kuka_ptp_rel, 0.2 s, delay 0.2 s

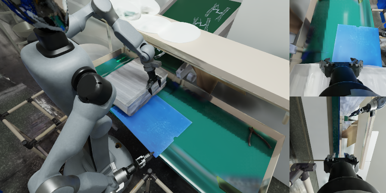R joints -124 77 35 79 -69 3 66, 132 -396 4, 98 -19 -1, 1 0 100, 45. L joints 143 87 -76 -82 -95 30 19, 459 -135 115, 3 -34 -94, -100 -8 0, 102. Camera -159 -593 912, 49 45 -75, 69 -72 1

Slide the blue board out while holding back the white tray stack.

R: PTP_REL {A1 0.26, A2 -0.06, A3 -0.05, A4 0.31, A5 0.06, A6 -0.18, A7 -0.54}
R: GRIP(22.3)
